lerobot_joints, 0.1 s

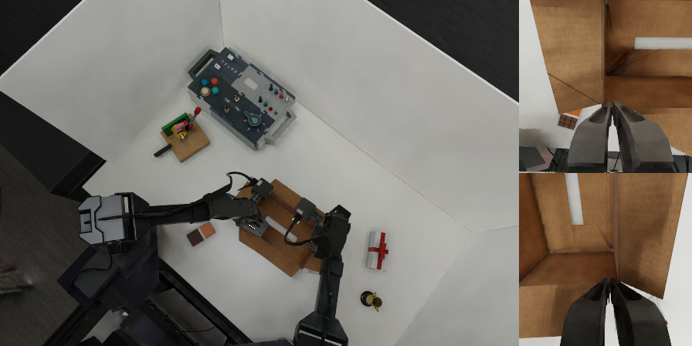R joints 20 19 10 -2 61 -68, 388 -152 137, -1 -2 -100, 100 1 -1, 0. L joints -41 9 24 0 58 -43, 264 62 141, -2 1 -100, 2 -100 -1, 0. Camera 205 -39 1269, 17 13 -98, 64 -77 1
{"right_j1.pos": 20.0, "right_j2.pos": 19.0, "right_j3.pos": 10.1, "right_j4.pos": -2.3, "right_j5.pos": 61.5, "right_j6.pos": -68.1, "right_grip.pos": 0, "left_j1.pos": -41.4, "left_j2.pos": 8.8, "left_j3.pos": 24.2, "left_j4.pos": -0.2, "left_j5.pos": 58.0, "left_j6.pos": -43.2, "left_grip.pos": 0}

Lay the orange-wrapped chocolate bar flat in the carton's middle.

{"right_j1.pos": 21.5, "right_j2.pos": 18.2, "right_j3.pos": 10.1, "right_j4.pos": -1.7, "right_j5.pos": 61.6, "right_j6.pos": -67.5, "right_grip.pos": 0, "left_j1.pos": -41.7, "left_j2.pos": 8.5, "left_j3.pos": 23.4, "left_j4.pos": -0.4, "left_j5.pos": 57.8, "left_j6.pos": -43.5, "left_grip.pos": 1}
